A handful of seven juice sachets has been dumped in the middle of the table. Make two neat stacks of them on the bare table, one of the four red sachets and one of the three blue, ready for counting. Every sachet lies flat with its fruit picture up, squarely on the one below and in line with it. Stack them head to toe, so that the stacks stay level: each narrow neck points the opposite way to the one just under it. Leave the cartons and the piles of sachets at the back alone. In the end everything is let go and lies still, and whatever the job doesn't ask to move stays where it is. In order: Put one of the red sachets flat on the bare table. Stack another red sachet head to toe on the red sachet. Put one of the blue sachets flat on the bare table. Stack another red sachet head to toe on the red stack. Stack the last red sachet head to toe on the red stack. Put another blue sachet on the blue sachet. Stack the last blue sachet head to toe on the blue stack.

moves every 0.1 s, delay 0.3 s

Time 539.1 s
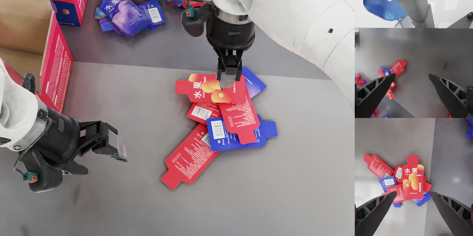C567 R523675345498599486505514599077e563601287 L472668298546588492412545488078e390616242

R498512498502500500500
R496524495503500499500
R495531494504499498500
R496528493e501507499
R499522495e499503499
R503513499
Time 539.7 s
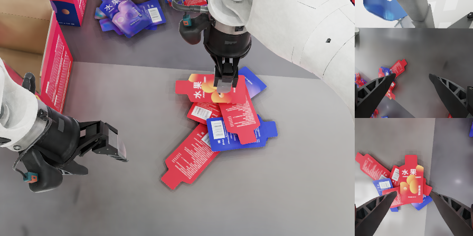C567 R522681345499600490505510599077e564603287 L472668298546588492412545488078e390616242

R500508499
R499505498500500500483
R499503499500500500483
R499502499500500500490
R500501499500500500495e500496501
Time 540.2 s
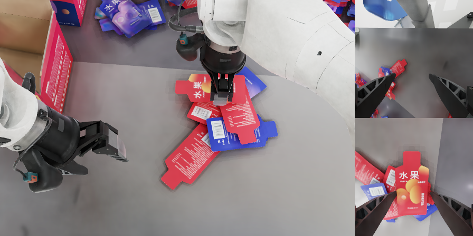C567 R522689343499600491504509600077e564606286 L472668298546588492412545488078e390616242

Re500496501
hold
R500501500500500500506
hold
hold
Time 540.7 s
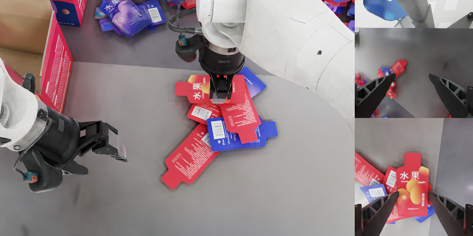C567 R521689343499600492504508600064e564605286 L472668298546588492412545488078e390616242

R500497500
R500492500
R500480500
R500470502
R505475495500494501500
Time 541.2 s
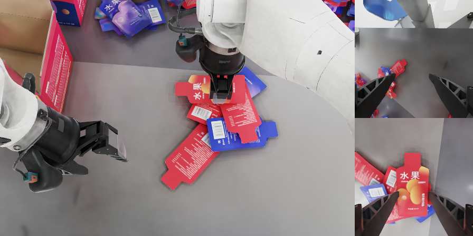C567 R521689343499600492504508600064e564605286 L472668298546588492412545488078e390616242

R511483487500488501500
R525494470501475502500e547481490
R534501456501465503500e560481482
R543506446501460502500
R541506444501459503500
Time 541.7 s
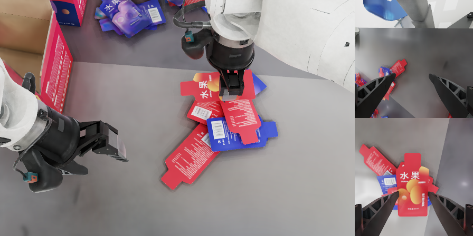C567 R525680338499600491490508599064e574599285 L472668298546588492412545488078e390616242

R541505443500458503500
R541505444500458503500
R540506444500460504500
R539506445500461504500
R529504457500470503500
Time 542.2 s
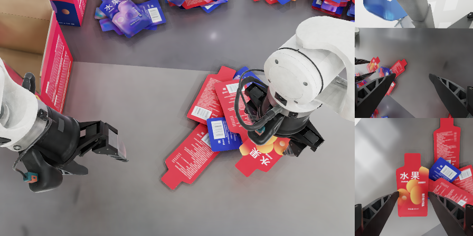C567 R544682315500600493431505572064e601592272 L472668298546588492412545488078e390616242

R519502469500480502500
R508500486500490501500
R502499495
hold
hold
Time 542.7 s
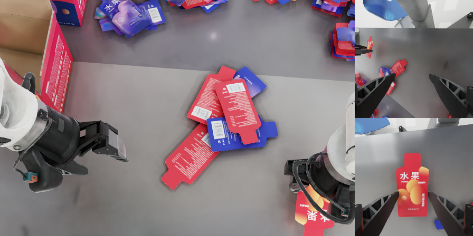C567 R561685291500600493402501518064e618591250 L472668298546588492412545488078e390616242

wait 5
R500503500
R500505500
R500511499
R500516499
R500516499
R500514499
R500513500
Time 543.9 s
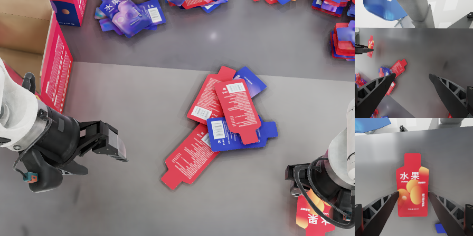C567 R561688290499600494401500516064e619591249 L472668298546588492412545488078e390616242

R500513500
R500508500
R500503499
R500502500500501500514
R500502500500501500513
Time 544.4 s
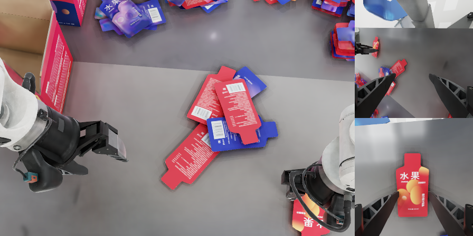C567 R561694290499600493401500516064e618593251 L472668298546588492412545488078e390616242

R500502500500500500508
hold
hold
hold
R500495500 L504501503500500501500
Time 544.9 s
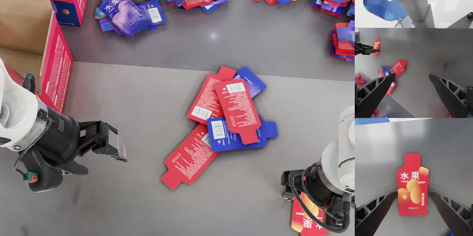C567 R561695290499600493401500517076e617594251 L472668298546588492412545488078e390616242

R500488501 L509502505500500502500
R500474502 L526504517500499507500
R500464503 L540506528500497513500e538525558
R499462504 L553505533500497514500e542497577
R499464503 L553506538501497517500
R500472502 L554507540500497518500
R500479503 L554507541500496518500
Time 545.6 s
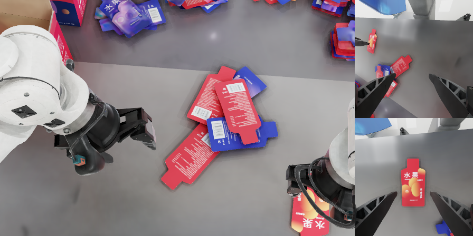C567 R561684289500600492401501517076e619590249 L485671306535594492407533485078e404625259

R500489502 L552508542501495517500
R500495502 L552509541500495517500
L546508538499495516500e594464522
L540506537500495515500e597469504
L523504527501496510500
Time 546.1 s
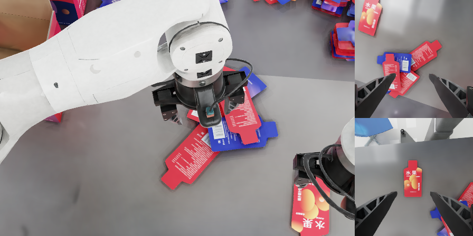C567 R561674290499600493401501517076e620587246 L516675324505600493402504480078e439611291

L509501516501497505500
L499501508
L501500502
hold
hold
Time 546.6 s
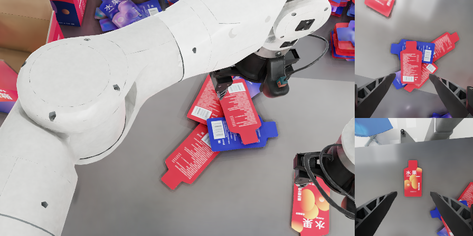C567 R561674290499600493401501517076e620587246 L531677335487599493404486475078e474601294

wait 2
L500506500
L500512499501500500500
L500523498
L500530497501500499500e501505499
L499527498e502502499
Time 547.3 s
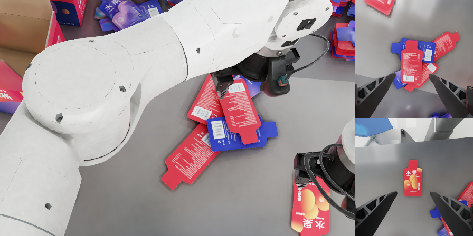C567 R561674290499600493401501517076e620587246 L531678336487599493404486475078e475601293

L497518500
L500510500
L499508499
L500505500501500500482
L500504499501500500482
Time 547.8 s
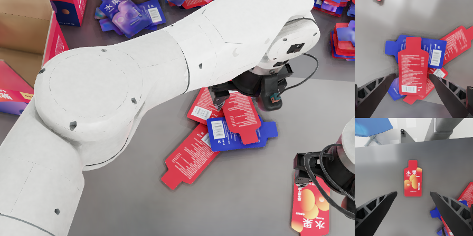C567 R561674290499600493401501517076e620587246 L530689335488599495404487474078e476604293

L500502499500500500490e501494501
Le502494501
hold
hold
L500501499499500500506
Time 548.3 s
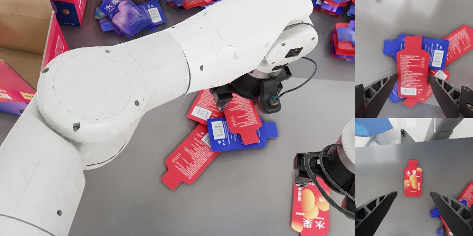C567 R561674290499600493401501517076e620587246 L530691335488599495404487474065e477603293

hold
hold
hold
hold
R498499500502499502500 L500497500
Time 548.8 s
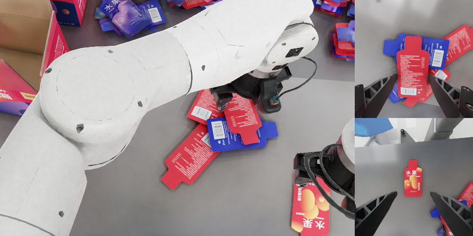C567 R561674290499600493401501517076e620587246 L531691335488599495404487474065e477603292

R497498500504497504500 L500493500
R491494500513489510500 L501480500
R485489500521483516500 L502470502
R481486495525479519500 L503470498498497495500
R480485495527477521500 L501476492495494491500e476479508
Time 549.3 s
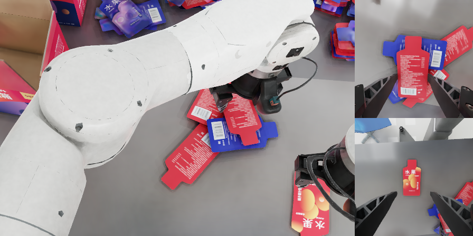C567 R560673291495600500401495512076e622588240 L530689334487599494404486475065e476602293

R479485493527476522500 L498479481488487482500e454484509
R480486492528475522500e494504436 L497480472482482476500
R478485491531473524500e493500451 L496480467479479473500
R477484489533470525500e495497471 L500480462478479471500
R478485486534468525500e499498496 L498480462478479470500
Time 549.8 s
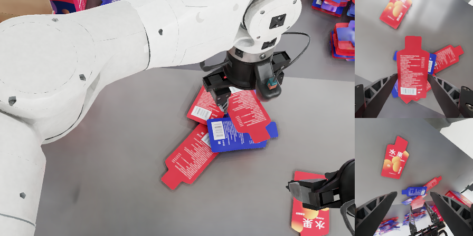C567 R552666292461586533409470471076e626592211 L531678329503599483406497465065e465595296

R481489485532469523500 L498480462478479470500
R483491489530472522500 L498480462478479471500
R484491493528475521500 L497479463479479471500
R487495495522480516500 L496478463478478470500e452532450
R490498497517484512500 L496479463478478471500e460530447
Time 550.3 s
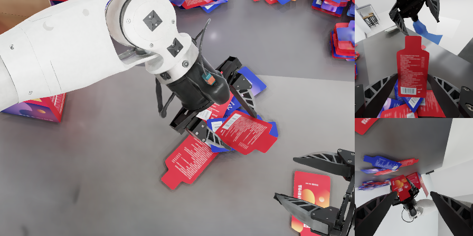C567 R539654290413532538454476415076e625593206 L528667310566564460437517424065e425607288

R495500498509491507500 L497482468481482475500
R499503499503497502500 L497484474484485479500
R500502499 L498489486491491487500
R499502499 L499496493496496495500
Re500503496 L500497501
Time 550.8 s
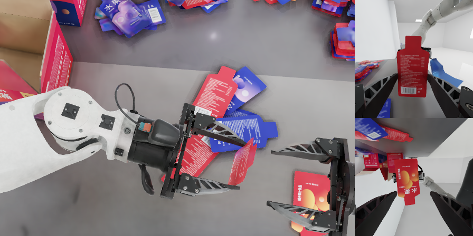C567 R534650289401500517483499401076e625596229 L525658293597509478477504403065e403619266

Re501503496 L500498502
L500498503
L500498502
L500498502
L500499502
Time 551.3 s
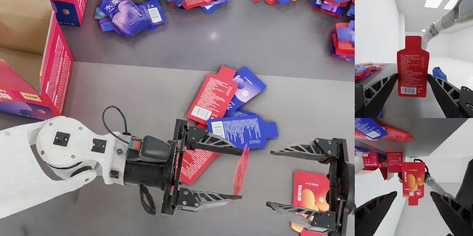C567 R534650289401500517483500401076e625597229 L525656290599500483483499401065e401621261

L500499502
hold
hold
hold
R495500500
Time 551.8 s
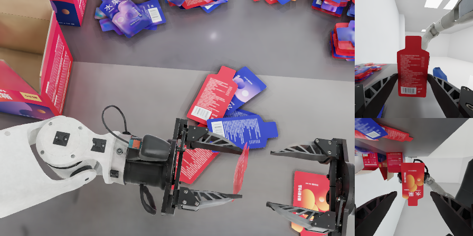C567 R534650289401500517483500401076e625597229 L525656290599500484484499401065e401621261

R490500501
R480498502
R474498503
R476498502
R481499501
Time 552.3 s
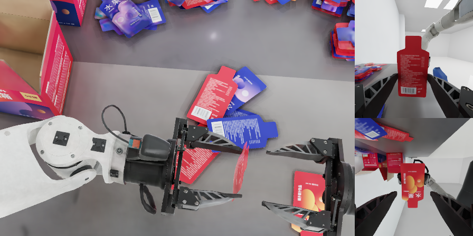C567 R531651289401500517483500401076e625598231 L525656290599500484484499401065e401621261

R488499501
R492499500e500505499
R495499500500501500483e500505497
R497499500500501500483
R499499500500500500490
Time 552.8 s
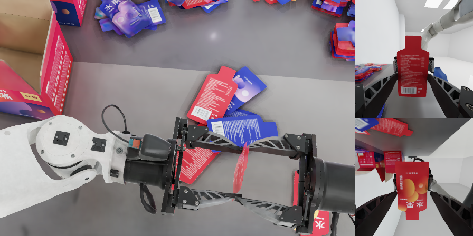C567 R523650291401500517483500401076e623599236 L525656290599500484484499401065e401621261

hold
hold
hold
R499500499500500500506 L499500500500500500514
L499500500500500500513
R501500500 L493500501500501500508
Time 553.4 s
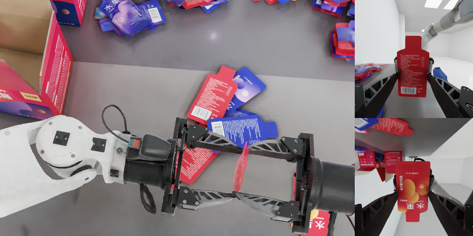C567 R521650291402500518482500402064e623600235 L525656290599500484484499401065e401621261

R503500500 L487500502
R509500499 L474501504501500502500
R514500499 L464501505
R515506502493506495500 L456503506502500512500
R513510503487512491500 L451507506503500522500
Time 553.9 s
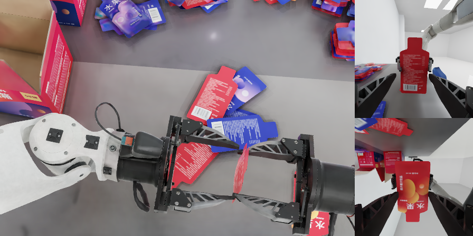C567 R522650290401500517483500401064e624600233 L521656291599500483483499401076e399618260

R511514502481518486500 L442505506505500529500
R510518502476522482500 L435506506506501533500e482466468
R510517502474523481500 L436504507506501533500e487473471
R509516502473524480500 L440506506505500531500
R509516502474524480500 L459503503503500522500
